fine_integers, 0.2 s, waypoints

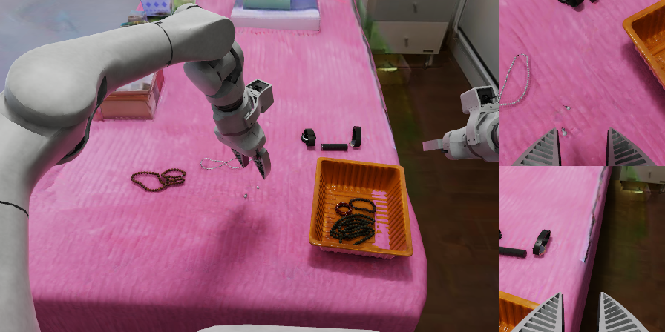R 712 -358 153, 70 12 -71, 18 -98 1, 36. L 654 53 126, 26 -18 -95, -60 -80 -1, 50. Camera -57 21 805, 72 5 -69, 5 -100 -2
71221,-35788,15316,-28344,-2551,-11793,3558,65445,5312,12576,28647,-9488,4658,4969

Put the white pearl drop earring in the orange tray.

71274,-35810,15281,-28342,-2546,-11789,3778,65790,7519,12238,28510,-9809,4336,5170
